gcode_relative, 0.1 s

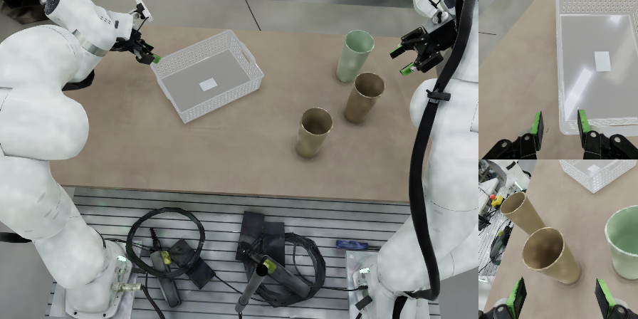R 530 -393 185, -30 75 -59, 93 11 -34, 83. L 584 305 108, 27 -50 -82, -83 -55 7, 46. Camera -230 24 1123, 43 0 -90, 5 -100 2

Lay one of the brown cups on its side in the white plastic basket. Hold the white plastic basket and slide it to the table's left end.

T1 G91 G1 X-2.2 Y-6.6 Z-13.6 A3.4 B-2.5 C3.7 S83.2
T2 G91 G1 X0.0 Y0.0 Z0.0 A0.0 B0.0 C0.0 S45.6
